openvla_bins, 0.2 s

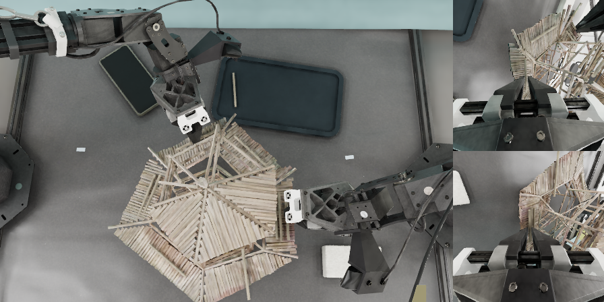R 107 104 662, -60 24 76, -80 -16 -58, 5. L -55 -27 699, 29 74 61, 36 51 -79, 5. Camera 803, 0 -28 -96

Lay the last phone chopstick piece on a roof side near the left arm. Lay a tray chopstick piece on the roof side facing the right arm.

128 127 128 128 128 128 69 128 128 128 128 128 128 69
